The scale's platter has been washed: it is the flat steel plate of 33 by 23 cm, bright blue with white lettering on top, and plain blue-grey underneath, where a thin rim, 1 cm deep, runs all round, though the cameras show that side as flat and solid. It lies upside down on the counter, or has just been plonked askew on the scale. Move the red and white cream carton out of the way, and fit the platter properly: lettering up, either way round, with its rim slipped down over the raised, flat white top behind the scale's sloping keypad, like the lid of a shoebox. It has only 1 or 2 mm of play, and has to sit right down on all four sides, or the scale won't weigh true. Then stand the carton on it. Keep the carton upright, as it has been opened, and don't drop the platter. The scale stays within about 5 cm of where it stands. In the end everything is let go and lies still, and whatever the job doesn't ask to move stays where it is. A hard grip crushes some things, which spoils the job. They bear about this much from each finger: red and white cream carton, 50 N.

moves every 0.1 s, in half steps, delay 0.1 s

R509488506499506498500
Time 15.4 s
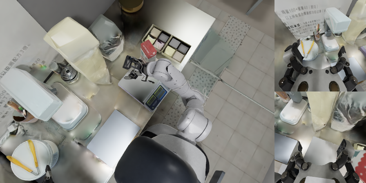C577 R482733340423559524530500595121e584745295 L384695202438526574577500564121e461744134

R516478513497512495500
R531452528496524491500e521446556
R545436537494532487500e529420575
R565430553495538482500
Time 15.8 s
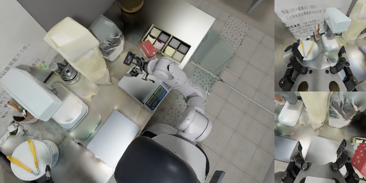C577 R487728343429564530542504591121e586738301 L384695202438526574577500564121e461744134

R576432562494546480500
R591448574493548478500e580334554
R602464580493548476500e572340528
R595482576493544476500
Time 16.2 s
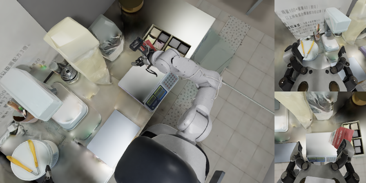C577 R503717355450575544569504572121e597713313 L384695202438526574577500564121e461744134

R582490565493538478500
R556498544493526486500
R540502531495520489500
R523508516497510492500
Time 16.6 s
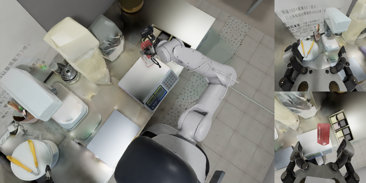C577 R517713366469581550584499554121e604696314 L384695202438526574577500564121e461744134

R511510505497504495500
R503508501
hold
hold
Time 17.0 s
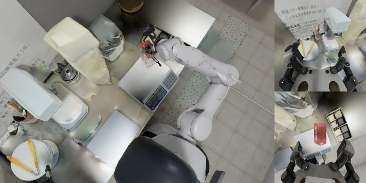C577 R519715367473582550586497552121e604693314 L384695202438526574577500564121e461744134

hold
hold
R497510502
R496520505
R495542511498498501490
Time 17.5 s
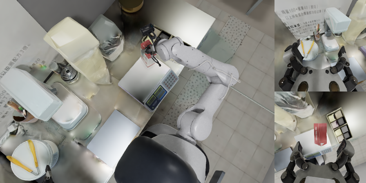C577 R518716368472582550586497552121e605693314 L384695202438526574577500564121e461744134

R494558516497498502490
R496568519496500501485
R495568521496500501490
R493554519497500499488
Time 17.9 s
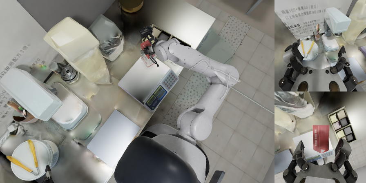C577 R516728371470582548585500553104e605694314 L384695202438526574577500564121e461744134

R496540515499500498492
R494522509499500498460
R498514504499500498460
R498502504500500500462
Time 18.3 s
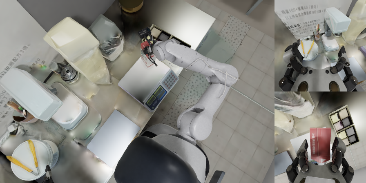C577 R515733374470583548585500552066e605694314 L384695202438526574577500564121e461744134

R500500500500500500480
R500486500500500500485
R500474500500500500486
R499458503500500500486
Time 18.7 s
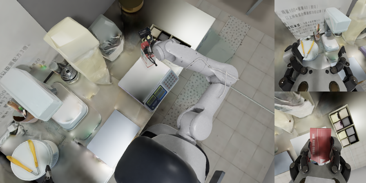C577 R515732373471584546585500552060e604693314 L384695202438526574577500564121e461744134

R496446505504500502487
R494452506
R494462506
R496476505
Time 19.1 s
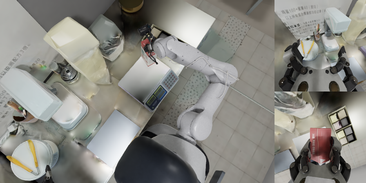C577 R515726373471584547585500552060e603692315 L384695202438526574577500564121e461744134

R496484505
R498490504
R498490504
R498490504
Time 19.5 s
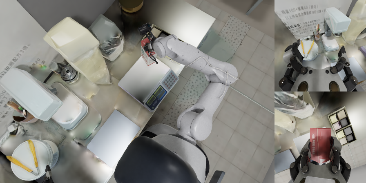C577 R515724373471583547585500552060e603692315 L384695202438526574577500564121e461744134

R498492501
R498496501
hold
hold
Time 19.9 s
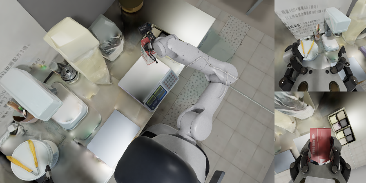C577 R515723374471583548585500552060e602692316 L384695202438526574577500564121e461744134

hold
R493496512500496500490
R487494523500492500490
R476492550501488502490
R467492566501482502490
R461494585500480500490
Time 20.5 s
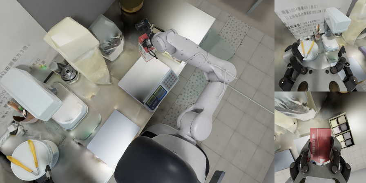C577 R511721380466582545580501560060e599689317 L384695202438526574577500564121e461744134

R454500593498480501490
R456510592500484500490
R461520585500486500490
R470542566499490498490e432470517
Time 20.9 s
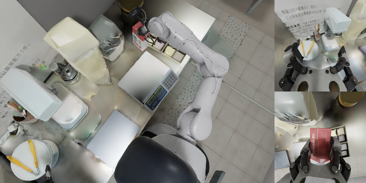C577 R501721398458581540570502571060e587682323 L384695202438526574577500564121e461744134

R477556552e443482512
R491576533499498496490
R493588519
R503602505
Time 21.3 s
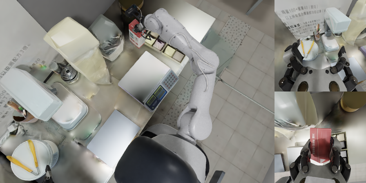C577 R496732408456581539567502574060e577680325 L384695202438526574577500564121e461744134

R506604501
R505592497
R508580497
R504560499
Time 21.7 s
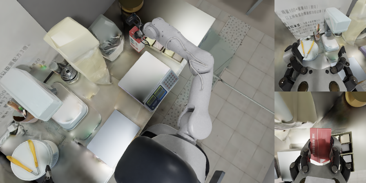C577 R496750408456581538567501574060e575684326 L384695202438526574577500564121e461744134

R504548499
R504532499499500498505
R504520499
R504510502500502500540
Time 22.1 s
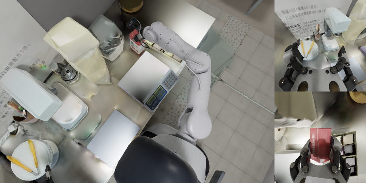C577 R496758408457582538567501574060e574686326 L384695202438526574577500564121e461744134

R503506501498502501540
R506508498497500499528
R509510499499500498509e497492499
R509512499e497492499
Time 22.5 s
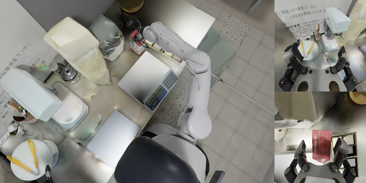C577 R496758408455581538567502574099e573686326 L384695202438526574577500564121e461744134

R508508497
R503506498
R504506499
R504504499
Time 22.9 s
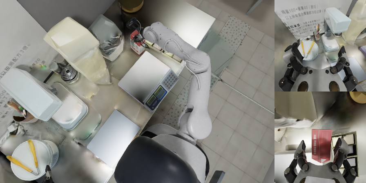C577 R496758408456582538567502574100e573685326 L384695202438526574577500564121e461744134

hold
hold
hold
hold
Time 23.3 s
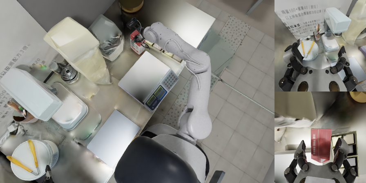C577 R497759408456582538567502574100e574685326 L384695202438526574577500564121e461744134

R502490496
R507480493
R518454488500500500517
R525434483500502500517
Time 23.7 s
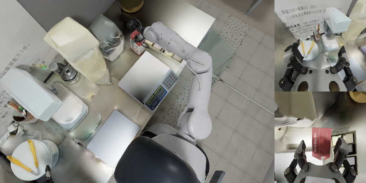C577 R498755406457582537567501574106e577684325 L384695202438526574577500564121e461744134

R519418468500496500512
R511410452502490499500
R493416425502482496480
R480428405502474492479
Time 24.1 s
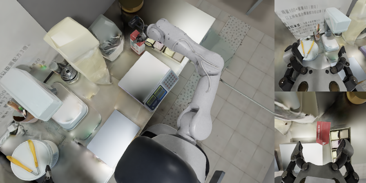C577 R501741398458583536563499577114e586683323 L384695202438526574577500564121e461744134

R464456386502464489475
R456474378503460486486
R452498371502458484486
R444508371503458483492
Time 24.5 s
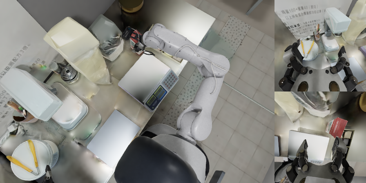C577 R493734372458588524538493592083e589682322 L384695202438526574577500564121e461744134

R445516368502456482489
R445520368502456482493
R446522370504456481489
R447522367504456481492
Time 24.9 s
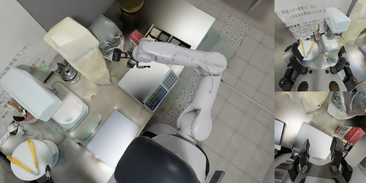C577 R483736349463591515512489599072e583678323 L384695202438526574577500564121e461744134

R445524368504456481489
R444526371504456481493e408446499
R441532373502456482493e393448492
R441534376504458481500
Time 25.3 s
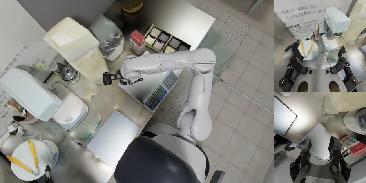C577 R472741323471596506480488597060e567670324 L384695202438526574577500564121e461744134

R439540377505460482494
R436542377503458483495
R436542377502458482494
R433540376503460483500
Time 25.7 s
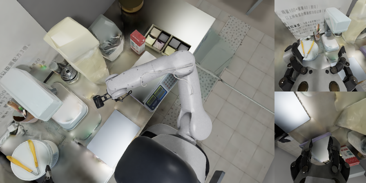C577 R458750296484599501449491585052e540665318 L384695202438526574577500564121e461744134

R437546378503462483494
R439550382503462483500
R446564394503468486495
R451576403502476489500
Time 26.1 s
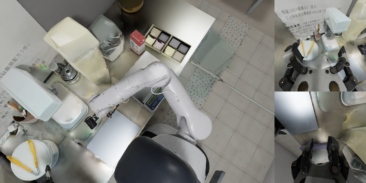C577 R445759273494600500428496570045e517670305 L384695202438526574577500564121e461744134

R459592414502482492495
R462600422500484493500
R471598435500488493500
R474592443501492494500e450550423
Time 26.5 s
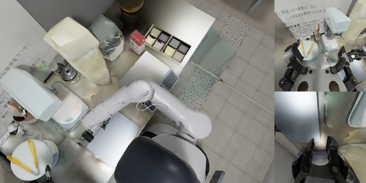C577 R438775260498600500422499562041e503679293 L384695202438526574577500564121e461744134

R482578459501494497500e465536434
R485564474
R491544487
R496530491
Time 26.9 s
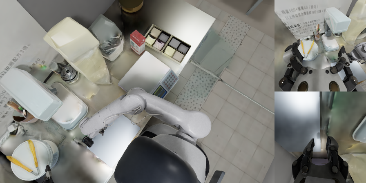C577 R434790252500600500420500559041e496687282 L384695202438526574577500564121e461744134

R498514497e494500484
R499506498e497494488
hold
hold
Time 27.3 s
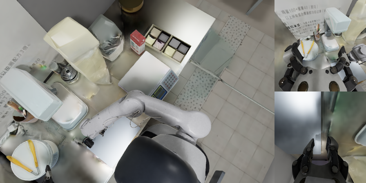C577 R434792252500600500419500559041e496689279 L384695202438526574577500564121e461744134

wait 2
R500504500
R500508500
R500512500
R502512499
R503512501e495496486
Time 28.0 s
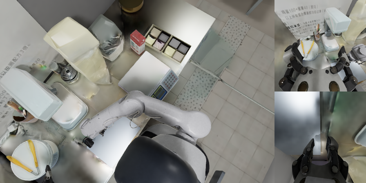C577 R434793252500600500420500559041e495689279 L384695202438526574577500564121e461744134

R503510501e495494486
R499508506
R498510501
R502514499
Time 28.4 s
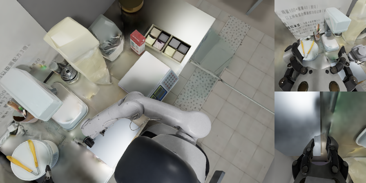C577 R434795252500600500420500559041e495689277 L384695202438526574577500564121e461744134

R502512499
R502510499
R502512499e497500488
R502512499e497500488
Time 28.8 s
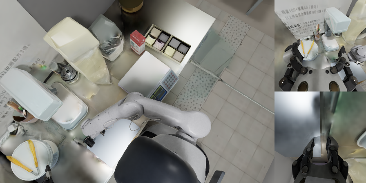C577 R434797252500600500420500559041e495690277 L384695202438526574577500564121e461744134

R499510503
R498508501
R502510499
R502510499
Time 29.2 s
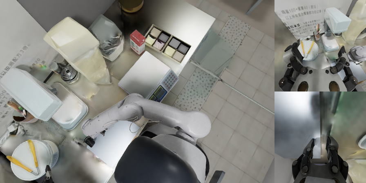C577 R434799252500600500420500559041e494691275 L384695202438526574577500564121e461744134

R502510499
R502510499
R502508499
R502508499
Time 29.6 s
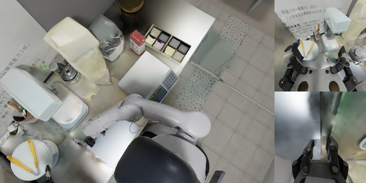C577 R434801252500600500420500559041e494692275 L384695202438526574577500564121e461744134

R503506501
R500500500
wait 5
R503500501
R504498499500500500460 Le502484460
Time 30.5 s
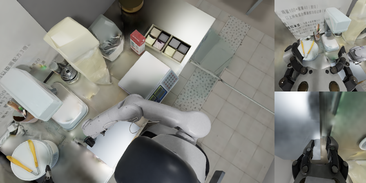C577 R433801252500600500419500559041e494692275 L384695202438526574577500564121e461744133

R504498499500500500460 Le503480450
R501498502500502500474 L500506500
R499498503501502502494
R498488501503500505500 Le501484466
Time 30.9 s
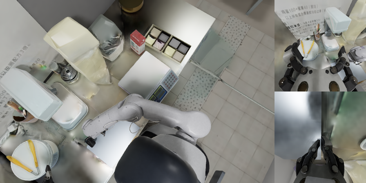C577 R434801252500600501420500560003e494691275 L384695202438526574577501564121e461742128

R498480501504500507500 Le503480457
R497466502509500513500
R495456503512500518498e503438505
R495442503516496523498
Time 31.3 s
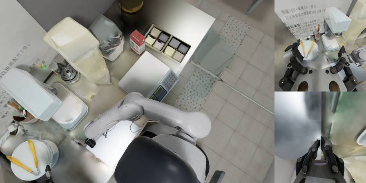C577 R434797252494600505420492560003e495685276 L384695202438526574577501564121e461740125

R494432506520494525498 Le503484472
R494426506522492529497 Le503484472
R492424510521492532498e519440514
R494426509520488530498e521450520
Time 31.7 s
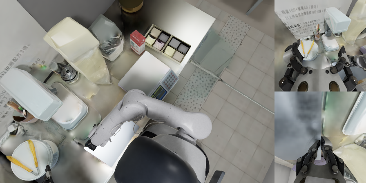C577 R433782253471593520423465552003e497670276 L384695202438526574577501564121e461739122

R495430511517488529497
R495432511517486532498
R493434514517482532498
R494440516516480530498e522466514 Le502490484
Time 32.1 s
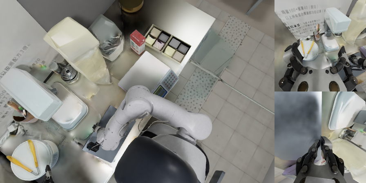C577 R432769254449582527428442539003e501661278 L384695202438526574577500564121e461738121

R495446521516482530498e520474518 Le502490484
R498452523513484530498
R498452526513480530498
R498442530512480528498
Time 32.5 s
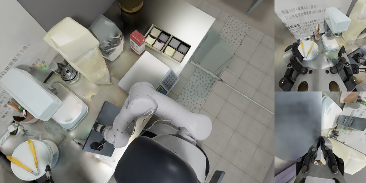C577 R430758258428565525439424523003e506654280 L384695202438526574577501564121e461737120

R500434532510480525498
R501416533506482520498e554454541
R502402535504482517498e571446551
R505392543501484516498 L512506514500504500500
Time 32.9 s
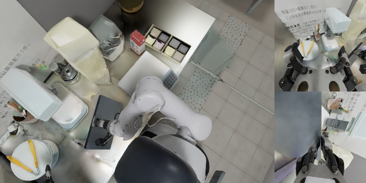C577 R431744263417554517447416510003e515646285 L384695202438526574577500564121e462737120

R508390548500486514498 L522512526500508500500
R519398560502488513498 L542524551500516500493
R526404567502490513498 L555530571500522500493
R539424580501494512498 L567538585499526498489
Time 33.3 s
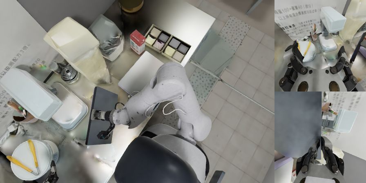C577 R435726273413548508452412503003e534637294 L391699211446526580583500556115e463739121

R544436584499496513498 L572540589502528499492
R552452591499500513498e613502547 L573538591502528499489
R555458593499500513498e614512544 L573540591499528498493
R558466593497502514498 L576538591500528500490
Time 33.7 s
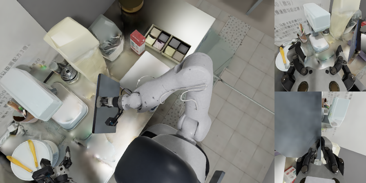C577 R446718290409542505458409502003e555635301 L405708229463527589592499539103e463741124

R559468595498504516498 L574538592502528499493
R561476594500506517498 L575540589501528497489
R563480593501508519498 L575540589500528500493
R564486592501508519498e584534513 L575538589500526500490
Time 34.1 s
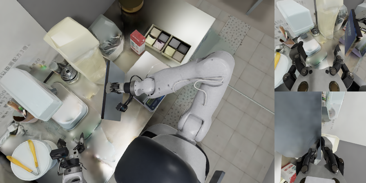C577 R457714306406534506466406502003e572637304 L418715245478526594597499523093e462743130

R564488592501508519498e580538511 L575538589501526497493
R563488593500514522498 L578536587502526499490
R566488591502516521498 L577538586502526499493
R571492584505520521498 L585538580502524499491
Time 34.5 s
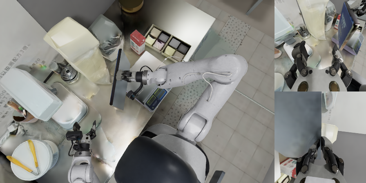C577 R470714324403522513478403503003e585643306 L433723263496526596600498505082e461746139

R573492583506524523498e556536501 L588536573500522500494
R567500571505526521498e557544505 L598534567500520500493
R561498562503526522498 L599534561502518499495
R546506544502518513498 L602534559501518497494
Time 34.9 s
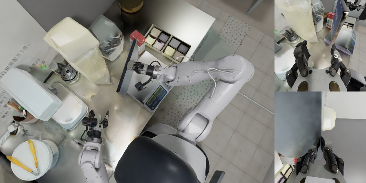C577 R485714339405508530492400502003e594650307 L451730277510526596600498490073e463749149

R535516534502514506498e531538506 L602536559499518498495
R518514519501508504498e538544506 L590530562500514500494
R508508512499504506498 L577528561500512500500
R501498504 L554520558502508499500
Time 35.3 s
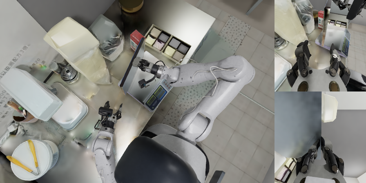C577 R492719346408505538495400502003e600656308 L471738291521526594598497479065e468751159

R499496503 L537516555
R497494499e527526497 L520510540
R497494499e530528494 L512506528
R498492501 L503500515
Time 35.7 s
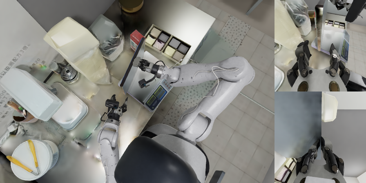C577 R492719346408505538495400502003e602658308 L475741298522525594597497478065e470751165

R498494501 L502498506
R497496499
R499496498
R499496498
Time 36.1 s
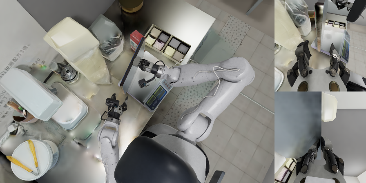C577 R492718346408504539496400502003e603660308 L476741300522526594597497478065e470751166

hold
hold
hold
hold
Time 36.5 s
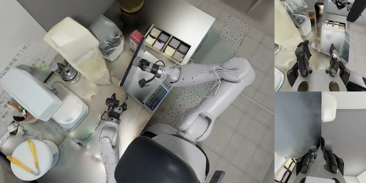C577 R492718346408504539497400502003e603660307 L476741300522525594597497478065e470751167

L503502508
L504506517499500503500
L506510534501500504493
L507512546502500506493
L510516551501502504494
